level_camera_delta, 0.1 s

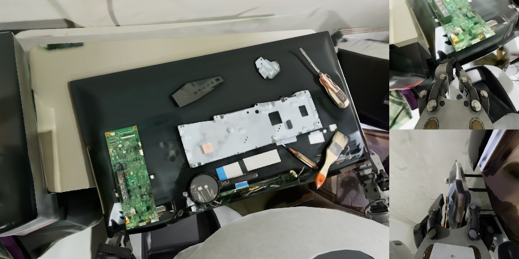R 648 873 106, -21 3 98, 5 100 -2, 50. L -10 902 -94, 17 51 85, 98 0 -19, 0. Camera 911, 18 97 19, 98 -18 0

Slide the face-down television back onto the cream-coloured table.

R497491506503500499461 L495499506500500500500
